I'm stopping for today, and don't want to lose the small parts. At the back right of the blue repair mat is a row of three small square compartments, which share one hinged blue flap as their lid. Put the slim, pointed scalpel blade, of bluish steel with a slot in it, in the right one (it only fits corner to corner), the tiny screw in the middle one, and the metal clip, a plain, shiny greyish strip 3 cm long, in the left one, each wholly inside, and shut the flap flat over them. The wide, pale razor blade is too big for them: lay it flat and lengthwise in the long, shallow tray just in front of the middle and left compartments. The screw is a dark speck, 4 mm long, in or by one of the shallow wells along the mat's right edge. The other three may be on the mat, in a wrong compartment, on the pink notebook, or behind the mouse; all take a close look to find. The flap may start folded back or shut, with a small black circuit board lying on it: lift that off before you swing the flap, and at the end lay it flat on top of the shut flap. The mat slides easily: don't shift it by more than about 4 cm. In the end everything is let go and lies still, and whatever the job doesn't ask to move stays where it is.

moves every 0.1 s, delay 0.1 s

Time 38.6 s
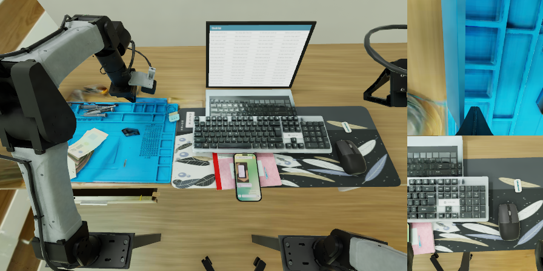C563 R587569305501590545600499499098 L436629351502600500506500400000

L498505505504500503500
L498503501503500503500
L498503499502500503500
L498503498502500504500
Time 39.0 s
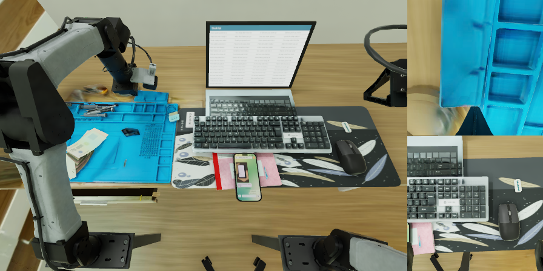C563 R587569305501590545600499499098 L436630357502599510506510401000

L498503498502500504500
L499503497502500503500
L499503494501500503500
L499502492499500503500
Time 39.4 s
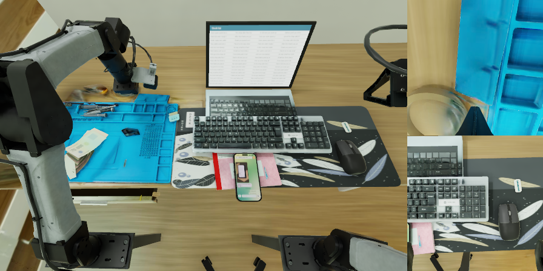C563 R587569305501590545600499499098 L436631359501599517506517402000

L500501491498500503500
L500502489497500503500
L500502488496500503500
L500502487496500503500
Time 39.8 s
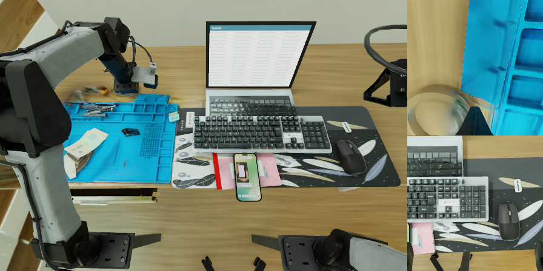C563 R587569305501590545600499499098 L436630360501598519506519402000

L499502488496500502500
L499501490496500502500
L500501493497500501500
L501501496
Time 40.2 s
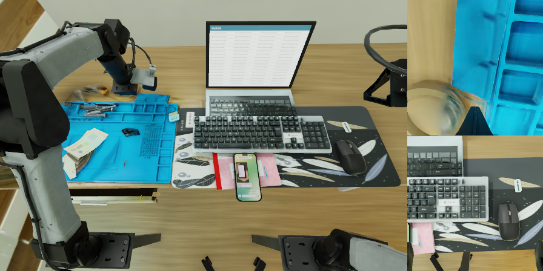C563 R587569305501590545600499499098 L435631358499599516507516402000

L502501498
hold
hold
hold
